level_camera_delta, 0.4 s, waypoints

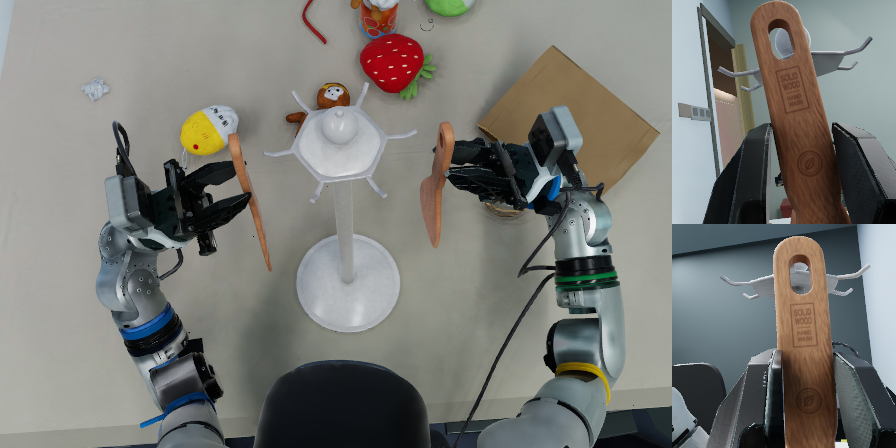R 103 548 307, -81 -57 -13, -20 6 98, 26. L -103 536 281, 80 -59 11, 23 13 -97, 28. Camera 869, -2 91 40, 100 2 0

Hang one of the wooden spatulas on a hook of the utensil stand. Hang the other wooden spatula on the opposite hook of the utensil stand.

R497485502499499506474 L503494492507506500472
